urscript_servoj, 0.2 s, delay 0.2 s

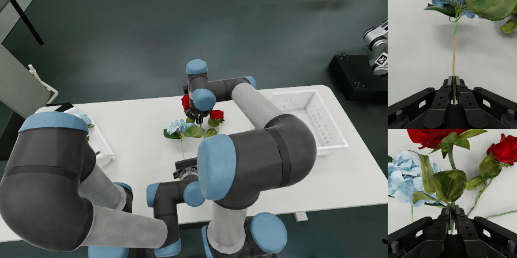R joints -176 -79 104 -110 -91 -8, 500 -82 170, -10 -2 -99, 21 -98 0, 6. L joints -267 -89 152 -149 -47 -97, 315 -3 67, 67 9 -73, 14 -99 0, 4. Camera -99 -19 976, 57 -4 -82, -9 -100 -2
servoj([-3.0657, -1.3734, 1.8232, -1.9194, -1.5848, -0.1342]) # right
rq_move(237) # right
servoj([-4.6557, -1.5514, 2.6550, -2.5965, -0.8268, -1.6862]) # left
rq_move(243) # left

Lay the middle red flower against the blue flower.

servoj([-2.8110, -1.2639, 1.6634, -1.8721, -1.5424, 0.2824]) # right
rq_move(254) # right
servoj([-4.6572, -1.5513, 2.6543, -2.5965, -0.8284, -1.6869]) # left
rq_move(255) # left
